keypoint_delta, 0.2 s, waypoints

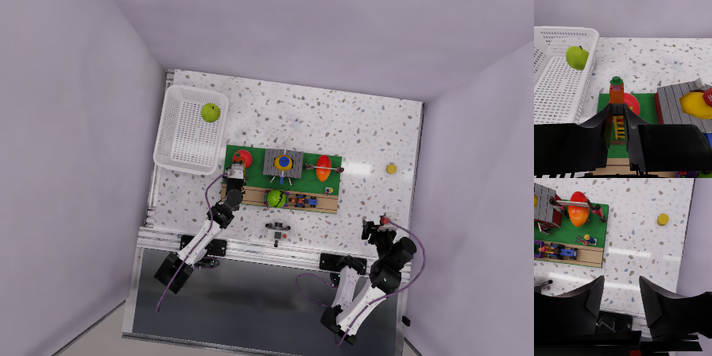R 377 1193 -116, -3 66 75, 100 1 2, 56. L -123 1276 107, 8 28 96, 100 2 -9, 17. Camera 1429, -1 100 4, 100 1 0

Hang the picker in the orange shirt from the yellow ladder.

R500500500505500500496499500 L504502498489498502519499500
